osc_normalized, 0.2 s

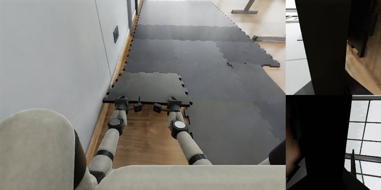R 617 -107 157, 98 -5 -20, 20 0 98, 19. L 629 171 156, 98 -5 -20, -20 1 -98, 18. Base. Camera 64 60 753, 70 0 -71, 0 -100 0

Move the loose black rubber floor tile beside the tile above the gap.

[0.001, 0.001, -0.020, 0.000, 0.000, 0.000, 1.00, 0.001, -0.003, -0.018, 0.000, 0.000, 0.000, 1.00, 0.000, 0.000, 0.000]
